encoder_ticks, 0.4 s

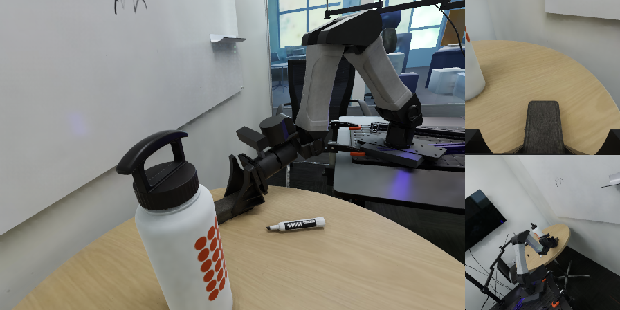R joints -22 130 49 65 -11 -3, 484 -161 18, 95 -17 -26, -18 -98 0, 44. Camera 710 212 354, -50 -75 -42, -79 60 -12
1800,3526,2608,2789,1923,2012,44

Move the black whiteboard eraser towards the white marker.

1831,3538,2586,2846,2072,2053,33
